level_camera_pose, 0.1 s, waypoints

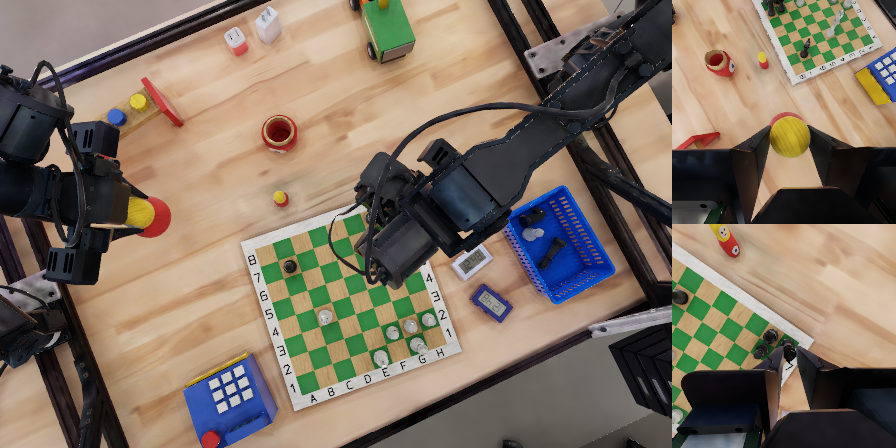R 86 631 97, -21 97 15, 59 1 81, 14. L -264 559 78, 42 91 -4, -8 0 -100, 40. Camera 704, 0 99 11, 100 0 0
R521658274479597515559501581014 L434640270542591496492500400040

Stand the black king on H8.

R521660274479596516560500580000 L434640269542591497492500400026
